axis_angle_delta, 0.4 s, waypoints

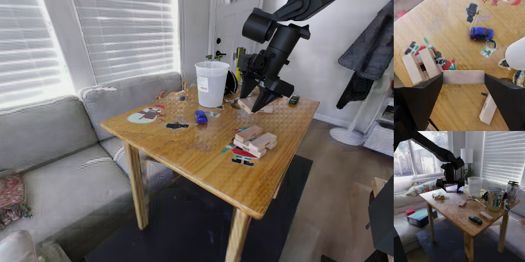R 451 40 68, 28 28 -92, 72 -69 1, 72. Camera 306 515 264, 48 -71 -52, -83 -56 0

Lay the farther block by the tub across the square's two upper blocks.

position: -6.0 9.0 0.0; rotation: 0.04 -0.06 1.00 24.2; gripper: 6.6
